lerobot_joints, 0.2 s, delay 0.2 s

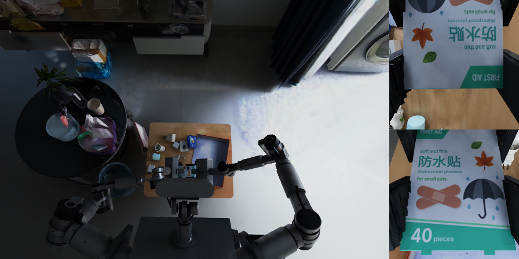R joints 17 69 -28 -75 -10 13 70, 313 0 149, 11 73 -67, 98 1 18, 64. L joints 14 77 -30 -85 -22 72 9, 311 53 154, 16 -31 -94, -99 0 -17, 66. Camera 63 -20 1529, 35 -1 -94, 2 -100 1
{"right_j1.pos": 17.4, "right_j2.pos": 69.3, "right_j3.pos": -28.5, "right_j4.pos": -74.7, "right_j5.pos": -10.1, "right_j6.pos": 12.7, "right_j7.pos": 70.4, "right_grip.pos": 89, "left_j1.pos": 13.7, "left_j2.pos": 77.4, "left_j3.pos": -29.6, "left_j4.pos": -85.0, "left_j5.pos": -22.0, "left_j6.pos": 72.2, "left_j7.pos": 9.2, "left_grip.pos": 92}

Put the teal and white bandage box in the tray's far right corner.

{"right_j1.pos": 17.4, "right_j2.pos": 69.3, "right_j3.pos": -28.5, "right_j4.pos": -74.7, "right_j5.pos": -10.1, "right_j6.pos": 12.7, "right_j7.pos": 70.4, "right_grip.pos": 31, "left_j1.pos": 13.7, "left_j2.pos": 77.4, "left_j3.pos": -29.6, "left_j4.pos": -85.0, "left_j5.pos": -22.0, "left_j6.pos": 72.2, "left_j7.pos": 9.2, "left_grip.pos": 100}
